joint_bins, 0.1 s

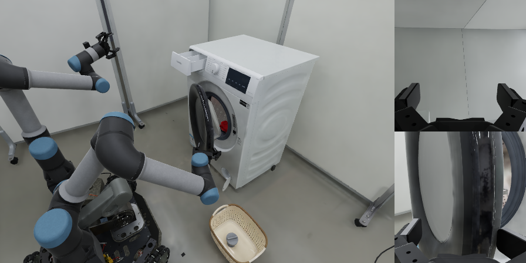R joints -201 -49 89 -39 25 -180, 764 -154 443, 71 71 0, 71 -71 -1, 85. L joints -170 -88 111 -215 -81 -88, 551 528 893, 92 33 21, -20 -7 98, 84. Camera 233 -835 1245, 44 64 -63, 83 -56 0

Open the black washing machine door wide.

128 119 141 135 130 118 255 128 128 128 128 128 128 252
